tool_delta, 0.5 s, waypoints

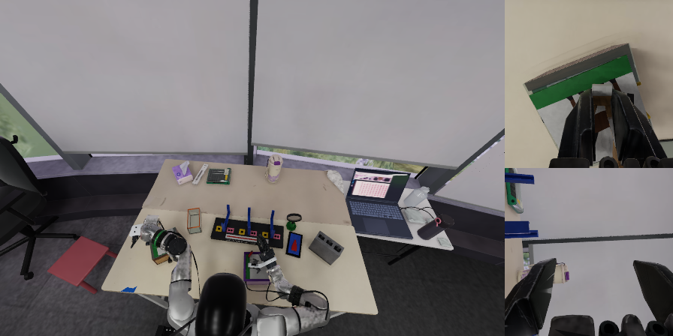R 57 851 364, -42 -25 87, 6 -97 -25, 66. L -422 910 374, -27 96 -2, -10 -1 99, 14. Camera 1019, 2 74 67, 100 -3 0

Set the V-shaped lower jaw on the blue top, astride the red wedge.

R574529537484520515499 L507498472501499500486
